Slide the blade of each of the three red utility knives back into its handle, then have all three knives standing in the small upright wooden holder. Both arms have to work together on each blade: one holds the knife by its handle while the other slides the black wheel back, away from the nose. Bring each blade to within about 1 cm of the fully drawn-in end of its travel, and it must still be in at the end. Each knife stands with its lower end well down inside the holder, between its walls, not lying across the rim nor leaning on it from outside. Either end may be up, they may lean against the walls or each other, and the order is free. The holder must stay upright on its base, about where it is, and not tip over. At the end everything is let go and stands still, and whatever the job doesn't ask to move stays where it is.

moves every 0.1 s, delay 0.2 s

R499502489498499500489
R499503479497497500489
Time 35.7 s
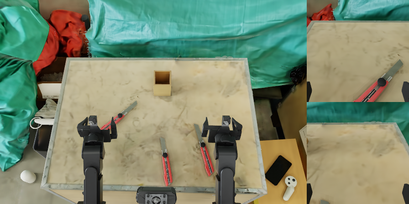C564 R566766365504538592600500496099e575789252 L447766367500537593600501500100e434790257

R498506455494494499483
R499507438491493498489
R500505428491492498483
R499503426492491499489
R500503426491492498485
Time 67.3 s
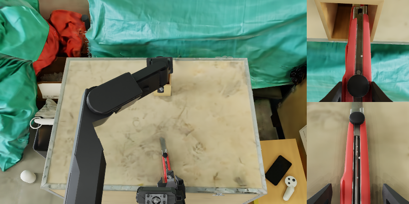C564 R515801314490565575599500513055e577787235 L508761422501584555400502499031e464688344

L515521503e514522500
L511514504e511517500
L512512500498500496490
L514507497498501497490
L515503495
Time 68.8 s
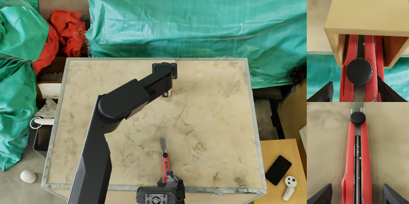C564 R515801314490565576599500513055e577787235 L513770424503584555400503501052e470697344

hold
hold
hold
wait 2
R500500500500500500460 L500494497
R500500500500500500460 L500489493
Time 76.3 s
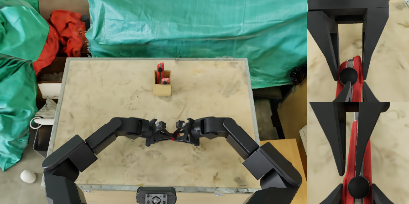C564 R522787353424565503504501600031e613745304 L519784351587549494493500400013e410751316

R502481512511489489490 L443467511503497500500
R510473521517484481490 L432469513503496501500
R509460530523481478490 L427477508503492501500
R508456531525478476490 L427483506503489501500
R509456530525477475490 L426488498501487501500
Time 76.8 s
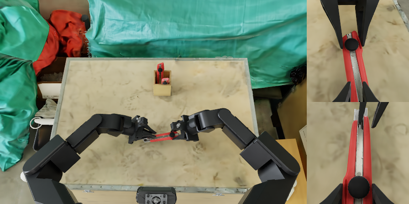C564 R519775355437578496474484595031e609735314 L496774352587549496496499400013e395743308

R509457532526478475490 L427496493499486501500e458483447
R510459534526479476490 L430496492500487501500e464482448
R509460535524479476490 L434493495500487500500
R508467540524480477490e474432516 L449493497501490501500
R507472544525480477490 L462494499501492502500
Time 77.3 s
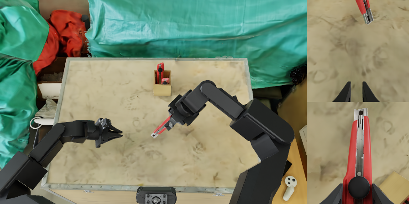C564 R521753364474596512422472556031e596706330 L463772351586549514517499401013e377734290

R511474541526476475490e474409500 L483495499501497501500
R506478539527472474490e467411494 L492495500
R511487537522479476490 L494494502
R514493540517486482490 L493494503
R513500540509494490490 L493494503
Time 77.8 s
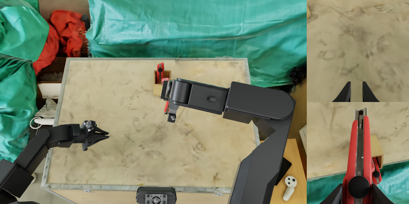C564 R520741383497589546400493507031e582674333 L456772350584550518522499402013e372729283

R513498542506501495490 L493494503
R512490542507505499490 L494496502
R513489535506506501490 L497497501
R512490525505504501490
R512491520504504500490
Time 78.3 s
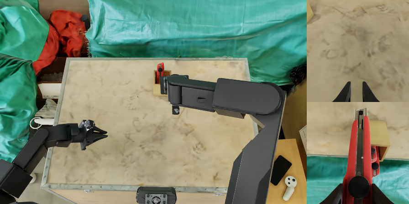C564 R520745393501587550400502498031e573667334 L454770350584550520523500403013e371728283

R510491516504504500490
R510490517505504500490
R510490516505503501490
R510490516505503501490
R508492512503503500490
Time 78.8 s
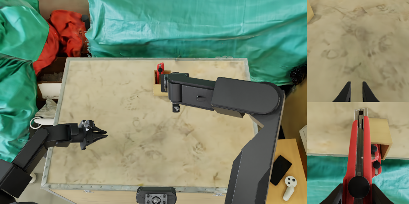C564 R521744394502587550400503499031e573667334 L454770350584550520523500403013e371728282

R507494509502502500490
R505496506
R504500502
R502501501
R501501500
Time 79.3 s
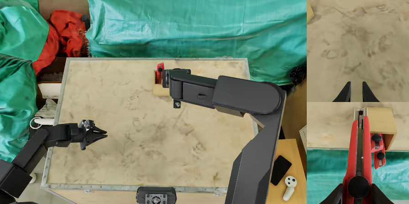C564 R523742397503585552400502501030e573666333 L454770350584550520523500403013e371728282

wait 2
R498494504501499500490
R497487508502498500490
R494473519505497499490
R490462526508495499490
R483467534508494499490
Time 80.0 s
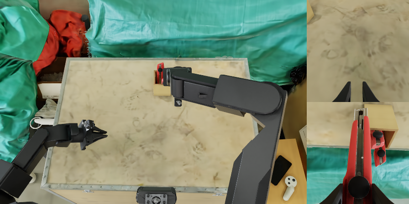C564 R523738401501584554400503498030e571664333 L454770350584550520523500403013e371728282

R478476536506494499490
R479495536505496499490e475514510
R480506533504496499490e478523513
R485528519
R488535509499499500490
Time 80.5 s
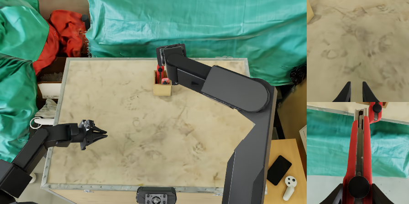C564 R516727419497576564401506487030e563663334 L454770350584550520523500403013e371728282

R490535502
R492534501
R493529498e499523507
R494522498e500520506
R492512496498499503490
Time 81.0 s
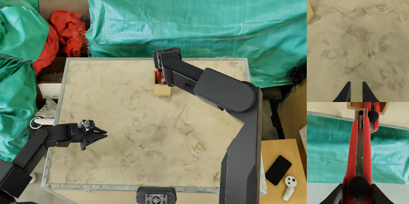C564 R514742422498576565401509487030e560673338 L454770350584550520523500403013e371728282

R495503498
R496501499
R497500499
R497500499
hold
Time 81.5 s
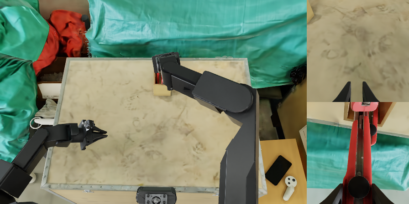C564 R512746421496577563401507486030e560678339 L454770350584550520523500403013e371728282

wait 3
R499504500
R500508500
R500516501
R500526500
R500532500
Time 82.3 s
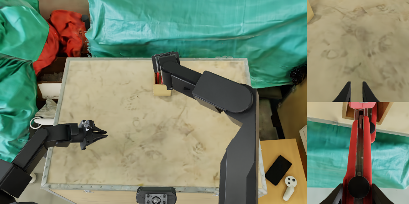C564 R512746422495577564401506486030e560679340 L454770350584550520523500403013e371728282

R501531501
R501527503
R500526502
R500524502
R500523501e497520502
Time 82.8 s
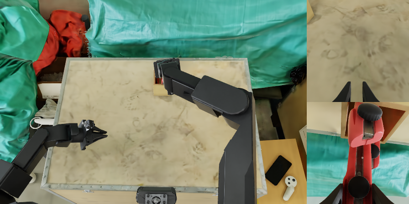C564 R513759423495577564401505486030e560688341 L454770350584550520523500403013e371728282

R500517502e498517502
R499514501
R498506501
R497502501
R497500500
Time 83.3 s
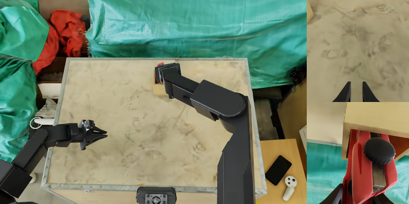C564 R515767423495577563401506486031e560694342 L454770350584550520523500403013e371728282

R497501500
R497501499500500499514
R497501499500500499511
R497501499500499500510
R498501499
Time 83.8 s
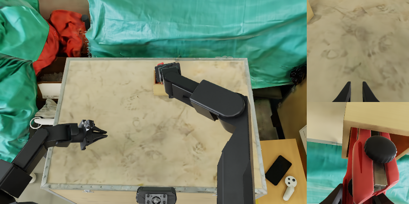C564 R514767424496577564401506486039e559694342 L454770350584550520523500403013e371728282

hold
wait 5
R500497496
R501492493
R499480485
R501471480
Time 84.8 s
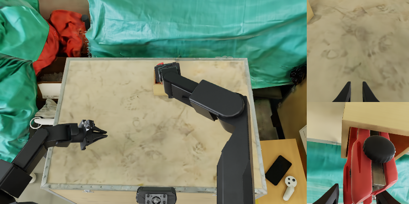C564 R514767423497577563401507486040e561692342 L454770350584550520523500403013e371728282

R501461472501499501515
R500463463501499501515
R497472451499497502513
R497477446498496502506
R497483456499496501500
